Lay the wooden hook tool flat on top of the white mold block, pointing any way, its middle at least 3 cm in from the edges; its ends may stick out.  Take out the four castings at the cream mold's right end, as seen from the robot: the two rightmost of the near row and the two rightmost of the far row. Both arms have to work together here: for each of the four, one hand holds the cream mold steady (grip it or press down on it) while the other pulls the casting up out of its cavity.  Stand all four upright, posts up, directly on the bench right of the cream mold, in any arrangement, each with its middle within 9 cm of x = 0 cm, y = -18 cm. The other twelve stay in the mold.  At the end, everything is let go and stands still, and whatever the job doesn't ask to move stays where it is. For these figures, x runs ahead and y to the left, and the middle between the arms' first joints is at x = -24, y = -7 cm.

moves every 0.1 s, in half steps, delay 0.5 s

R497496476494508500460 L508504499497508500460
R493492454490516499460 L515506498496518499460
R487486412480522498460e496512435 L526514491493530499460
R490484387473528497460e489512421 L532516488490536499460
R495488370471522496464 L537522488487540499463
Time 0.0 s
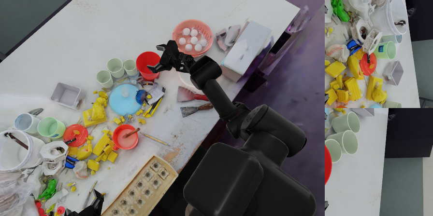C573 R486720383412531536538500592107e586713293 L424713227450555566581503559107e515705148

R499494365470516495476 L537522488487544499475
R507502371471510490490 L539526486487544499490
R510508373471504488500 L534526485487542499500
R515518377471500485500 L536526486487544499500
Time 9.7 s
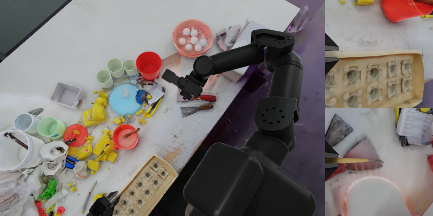C573 R541735345511596524556474579008e609653344 L453747223543577547574500432010e478679132

R609486585501514514493
R614490585501516514493
R614494579498516517493
R616496581498516517493
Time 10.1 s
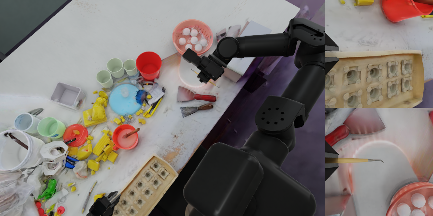C573 R561730364506597524564478573008e625640337 L453747223543577547574500432010e478679132

R608498574500514516493
R601502567498512514493
R583512554498510511493
R571522547499510510493
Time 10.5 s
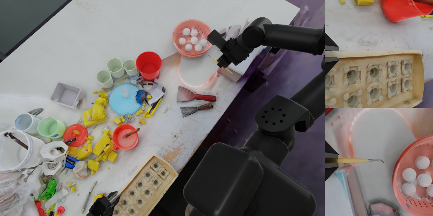C573 R582728380496597522573488567008e636630328 L453747223543577547574500432010e478679132

R546532527499506507493
R529536515e488506514
R509532505e488504514
R506524500
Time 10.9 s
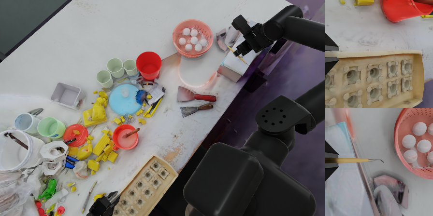C573 R601728394486597522579497562008e639627324 L453747223543577547574500432010e478679132

R498512499499500502515
R500506497499500502515
R498504499500500500512
R498504499
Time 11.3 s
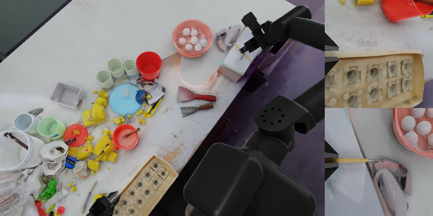C573 R608734398484596522581500559008e638628325 L453747223543577547574500432010e478679132

R498504499
R497504497
hold
hold
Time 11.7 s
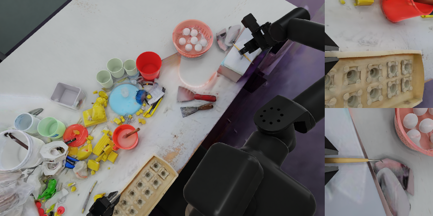C573 R608735398483596522581500559021e638628326 L453747223543577547574500432010e478679132

hold
hold
hold
R498480499500500500527
R498460499500500500527
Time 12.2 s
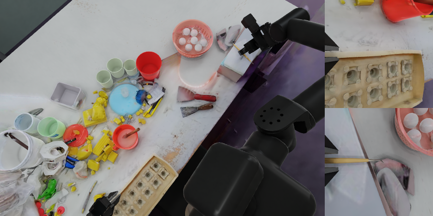C573 R608735398484596522581500559021e638628326 L453747223543577547574500432010e478679132

R489456485500498497519
R477464469498496496505
R455480436494494495500
R442488417492492493500
R431494399491490492500
R428492394492490491500
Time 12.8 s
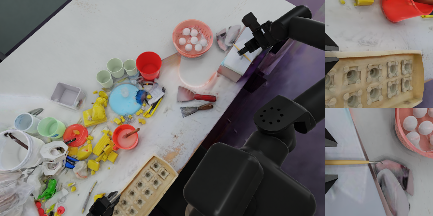C573 R607730396485596521580500559047e639626324 L453747223543577547574500432010e478679132

R425494391489488491500
R425496391489488491500
R424498390491488492500e484496518
R424500390491488492500e479500524
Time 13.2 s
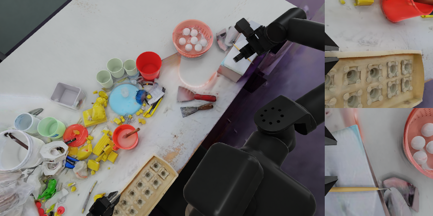C573 R596728381489598516578499563048e640624322 L453747223543577547574500432010e478679132

R425502391492490491500
R424504390492490493500
R422506389491490495500
R422506389491490495500
